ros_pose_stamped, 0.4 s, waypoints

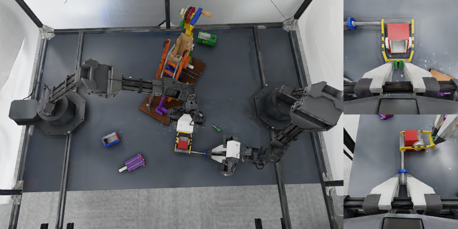R -193 -158 20, 14 86 -49, 99 -16 -1, 9. L -85 -61 26, -45 7 -89, 16 99 -1, 18. Camera -319 -13 968, 30 1 -95, -2 -100 -1
right_pose: {position: {x: -0.1935, y: -0.1583, z: 0.0204}, orientation: {x: -0.660, y: -0.556, z: -0.383, w: 0.331}}
right_gripper: {position: 0.0093}
left_pose: {position: {x: -0.0855, y: -0.0615, z: 0.0265}, orientation: {x: -0.081, y: -0.969, z: -0.016, w: 0.231}}
left_gripper: {position: 0.0178}

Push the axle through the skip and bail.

right_pose: {position: {x: -0.1924, y: -0.1520, z: 0.0199}, orientation: {x: -0.659, y: -0.551, z: -0.389, w: 0.332}}
right_gripper: {position: 0.0000}
left_pose: {position: {x: -0.0832, y: -0.0619, z: 0.0243}, orientation: {x: -0.081, y: -0.969, z: -0.012, w: 0.234}}
left_gripper: {position: 0.0000}
